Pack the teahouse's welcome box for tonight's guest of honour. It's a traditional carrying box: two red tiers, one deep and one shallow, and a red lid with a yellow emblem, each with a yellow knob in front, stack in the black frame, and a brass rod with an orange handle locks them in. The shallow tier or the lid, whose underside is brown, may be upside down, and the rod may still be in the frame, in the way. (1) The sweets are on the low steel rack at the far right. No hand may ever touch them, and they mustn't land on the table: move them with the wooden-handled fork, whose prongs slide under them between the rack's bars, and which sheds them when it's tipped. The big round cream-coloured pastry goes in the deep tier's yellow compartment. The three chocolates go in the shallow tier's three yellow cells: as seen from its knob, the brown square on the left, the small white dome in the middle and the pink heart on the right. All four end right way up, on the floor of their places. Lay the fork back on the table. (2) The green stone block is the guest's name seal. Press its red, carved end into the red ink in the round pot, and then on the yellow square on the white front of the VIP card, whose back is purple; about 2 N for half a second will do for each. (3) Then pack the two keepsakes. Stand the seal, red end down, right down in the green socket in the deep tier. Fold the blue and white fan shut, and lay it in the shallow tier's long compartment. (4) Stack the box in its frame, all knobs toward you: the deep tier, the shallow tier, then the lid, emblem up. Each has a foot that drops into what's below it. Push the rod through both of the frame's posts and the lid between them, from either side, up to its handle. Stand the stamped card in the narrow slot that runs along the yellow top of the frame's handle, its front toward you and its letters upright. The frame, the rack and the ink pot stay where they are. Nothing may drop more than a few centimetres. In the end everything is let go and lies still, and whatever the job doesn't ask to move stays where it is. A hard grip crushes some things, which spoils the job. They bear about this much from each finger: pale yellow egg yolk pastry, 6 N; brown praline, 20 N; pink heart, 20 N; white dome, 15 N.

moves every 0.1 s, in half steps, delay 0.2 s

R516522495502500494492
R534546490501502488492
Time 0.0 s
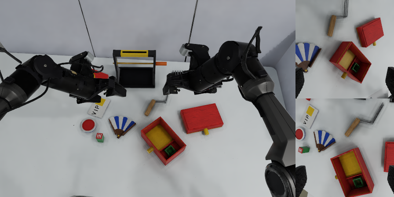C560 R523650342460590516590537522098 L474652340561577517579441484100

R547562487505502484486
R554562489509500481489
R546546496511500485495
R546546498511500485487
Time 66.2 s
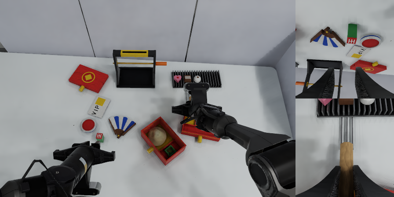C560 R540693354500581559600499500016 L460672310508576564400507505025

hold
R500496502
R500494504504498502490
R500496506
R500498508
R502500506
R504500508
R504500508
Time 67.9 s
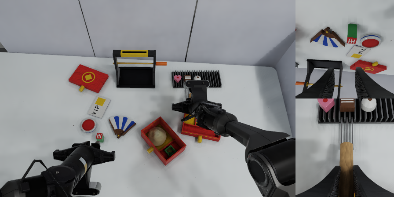C560 R540692357499580560600500502016 L460672310508576564400507505025

R502500530
R502500532
R502500532
R503500528
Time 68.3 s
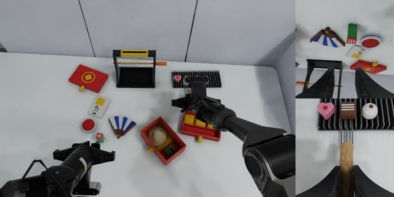C560 R540692362498580560600501501016 L460672310508576564400507505025

R503500524
R503500516
R503502510
R502502504
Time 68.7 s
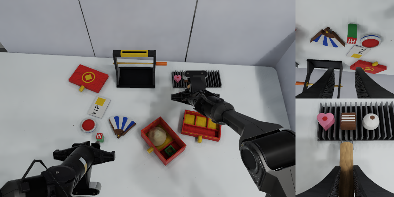C560 R540692367498580560600501501016 L460672310508576564400507505025

hold
R502494498
R502488498
R500478496
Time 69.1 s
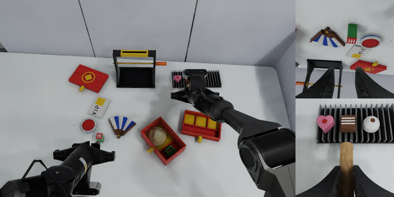C560 R540692367498580560600501502016 L460672310508576564400507505025

R498470492
R497458484504500500490
R497448478506502500490
R494448460506504500490
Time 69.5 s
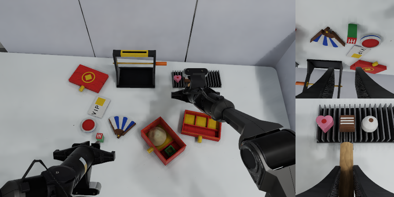C560 R540688367499580560600501501016 L460672310508576564400507505025

R493452444504506498490
R492464426502508498490
R492470416500510498490
R495482438500510498490
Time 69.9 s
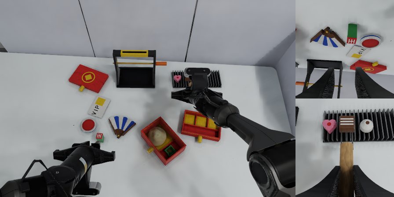C560 R539681360500578562600501498016 L460672310508576564400507505025

R495488436498510498490
R494492426498512498490
R497494436498510498490
R496498432498510498490
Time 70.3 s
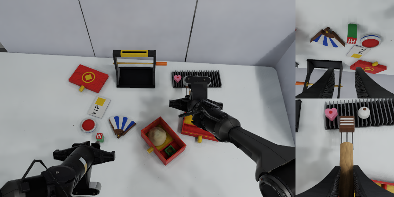C560 R537679349504579561600501493016 L460672310508576564400507505025

R496500424498512498490
R497500438500510498490
R501506440500510498490
R501508444500510498490
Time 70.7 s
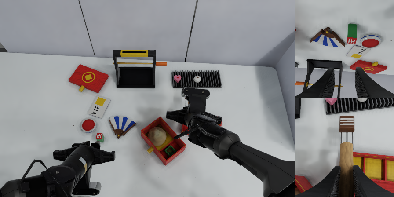C560 R535679338506580560599501488016 L460672310508576564400507505025

R501508444500510498490
R502504460500508498490
R504504468500506498490
R505504472
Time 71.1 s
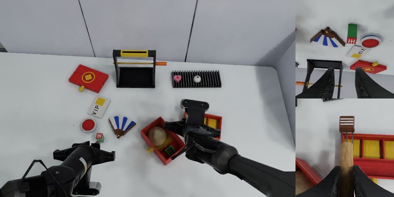C560 R534681330509581559599502483016 L460672310508576564400507505025

R507506472500504496490
R507504474502504496490
R507502478502504496490
R507500484
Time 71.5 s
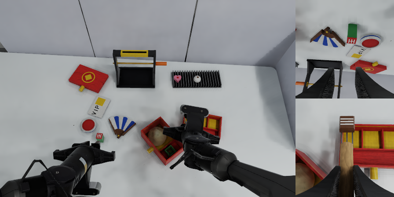C560 R533682325510581558598502481016 L460672310508576564400507505025

R507500484
R507502484
R509504481502504496490
R509502487
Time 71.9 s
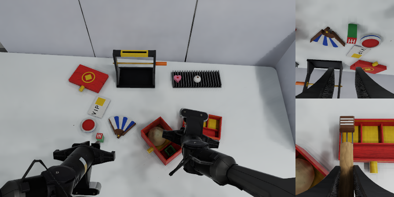C560 R533683324510581558598502481016 L460672310508576564400507505025

R510498491
R510498495
R510498495
R510498495
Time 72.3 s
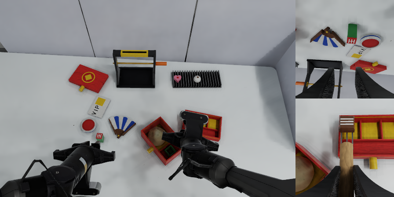C560 R533683323511581558598502479016 L460672310508576564400507505025

R510498495
R508498498
R506498498
R502498500
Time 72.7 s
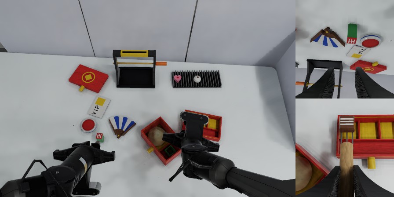C560 R534683322512581558598501479016 L460672310508576564400507505025

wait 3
R502504502496500500490
R504508506492500500490
R502512508486500503490
R499514510484500505490
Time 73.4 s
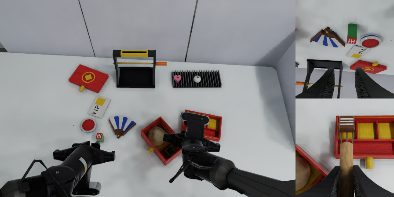C560 R535683322513581557598499479016 L460672310508576564400507505025

R495518510480500505490
R495518510480498507490
R495514510480498507490
R495512512482498507490
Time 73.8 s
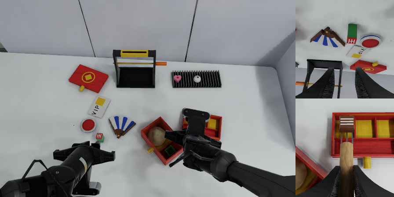C560 R536685323513587548598498478016 L460672310508576564400507505025

R493508512482498507490
R495506512482500507490
R495504512482500507490
R499502512484500507490
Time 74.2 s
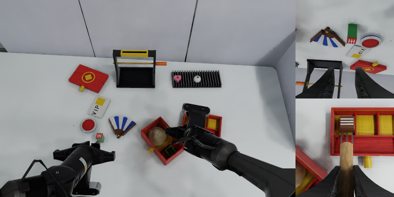C560 R535686325510590541598499479016 L460672310508576564400507505025

R501502510484500505490
R501500512484500505490
R499500512484500505490
R499498512486500505490
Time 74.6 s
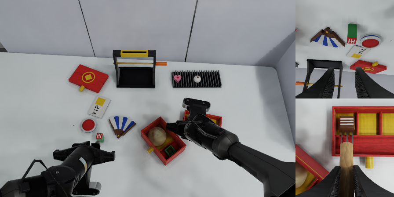C560 R536685326508594534598499479016 L460672310508576564400507505025

R499498512486500505490
R499496512486500505490
R499496510488500505490
R499498510488500505490
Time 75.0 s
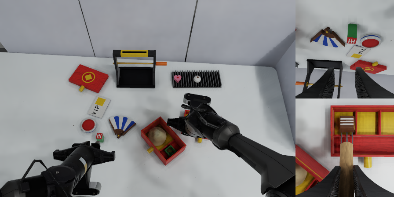C560 R536684327507597525598498479016 L460672310508576564400507505025

R496498508490502505490
R496500506492502504490
R496498502494502506490
R496496500494500506490
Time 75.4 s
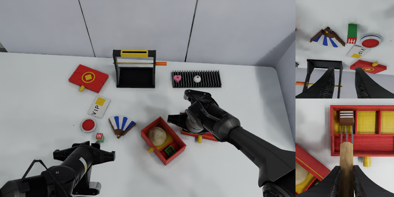C560 R536683328506598521598498479016 L460672310508576564400507505025

R492496496494500504490
R490494493
R489492491496500504490
R489490491
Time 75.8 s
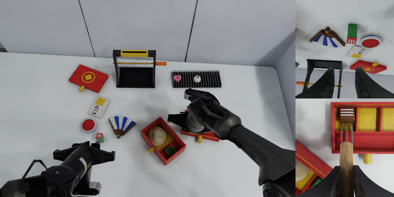C560 R536683327506598518598498479016 L460672310508576564400507505025

R487488489
R487486489498500504490
R489488487
R489488485
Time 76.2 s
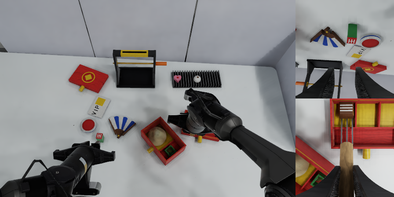C560 R536681325505598517598498479016 L460672310508576564400507505025

R489486485
R489488481504502504490
R489486479506502504490
R491484478510502501490
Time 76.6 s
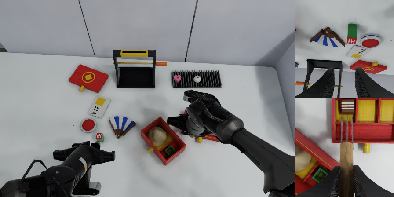C560 R535679322505598517598499479016 L460672310508576564400507505025

R493480484512502499490
R493478488514500499490
R494486496510500501490
R496494502
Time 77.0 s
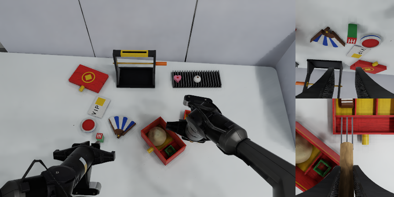C560 R534675318506597522598499479016 L460672310508576564400507505025

R496500504
R494500506
R494500506
R494498506
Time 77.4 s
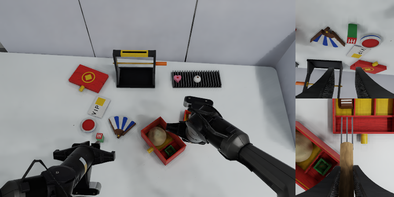C560 R534675317506597523598499479016 L460672310508576564400507505025

R494500506
R496500504
hold
hold
hold
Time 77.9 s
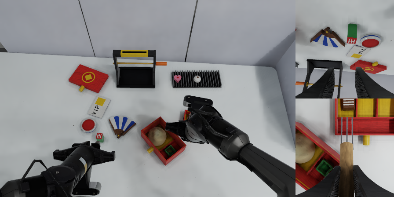C560 R533675318505597524598500479016 L460672310508576564400507505025

hold
R513494519508496498490
R526488539516492497490
R539492560524486495490
R546498574528482495490
R533500554520486495490
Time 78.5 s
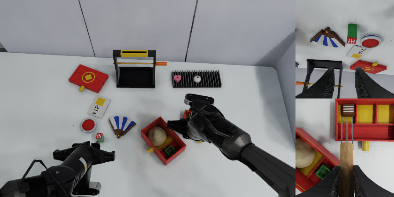C560 R537674324505594533598501483016 L460672310508576564400507505025

R529512555520486495490
R531526560522484495490
R533532562520484495490
R531542562520486495490
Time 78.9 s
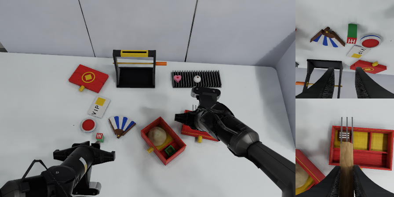C560 R542675333504590543599501489016 L460672310508576564400507505025

R531550560520486497490
R525548553516488497490
R520548545514490499490
R518544539512492497490
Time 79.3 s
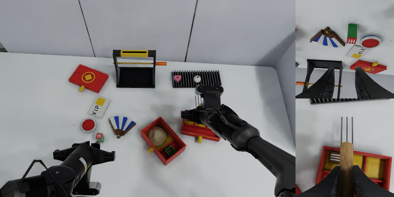C560 R547683343501584554600500497016 L460672310508576564400507505025

R516538529510494499490
R511532521506496500490
R509528518
R507522520502500500490
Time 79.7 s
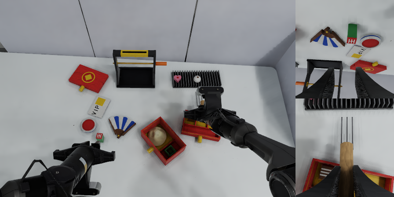C560 R549689348500581558600500501016 L460672310508576564400507505025

R505516520
R505506518
R503502522
R505502524
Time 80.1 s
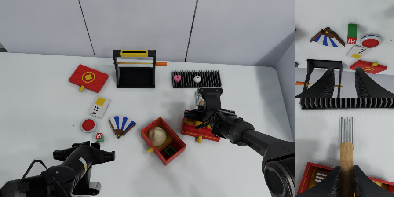C560 R550691350499581559600500501016 L460672310508576564400507505025

R505504524
R505502518
R503502516
R503502516
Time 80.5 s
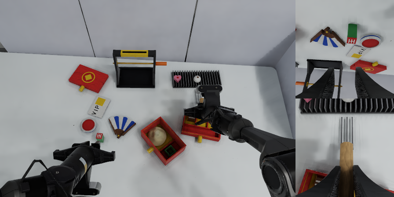C560 R550692352499581559600500501016 L460672310508576564400507505025

R505502514
R505502510
R504500508
R504500508
